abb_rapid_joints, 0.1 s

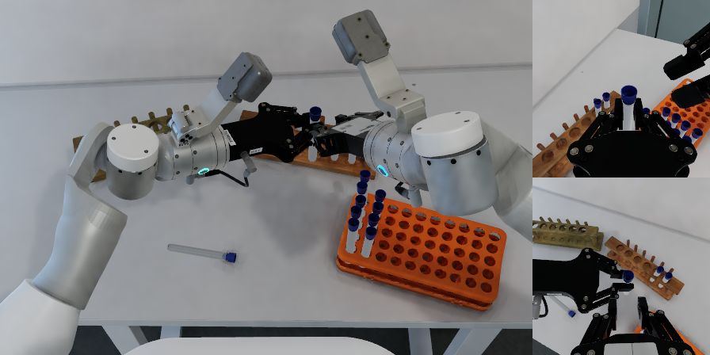R joints 70 41 -59 -114 116 47 -59, 511 -53 269, 68 35 -65, 45 -89 0, 25. L joints -42 23 33 -87 -27 32 -39, 552 -34 226, 44 -86 -26, -89 -45 0, 12. Camera 24 7 878, 56 3 -83, 1 -100 -3
T_ROB_R: MoveAbsJ [69.7,41.2,-58.6,-113.6,116.2,47.1,-58.7], vmax, fine, tool0;
T_ROB_R: g_MoveTo 25.0;
T_ROB_L: MoveAbsJ [-42.4,23.3,33.0,-87.4,-26.9,32.1,-38.9], vmax, fine, tool0;
T_ROB_L: g_MoveTo 11.8;

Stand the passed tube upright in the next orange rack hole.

T_ROB_R: MoveAbsJ [70.4,40.6,-58.6,-113.3,117.2,47.1,-59.9], vmax, fine, tool0;
T_ROB_R: g_MoveTo 25.3;
T_ROB_L: MoveAbsJ [-41.8,23.9,32.7,-88.4,-27.1,32.3,-39.0], vmax, fine, tool0;
T_ROB_L: g_MoveTo 0.0;
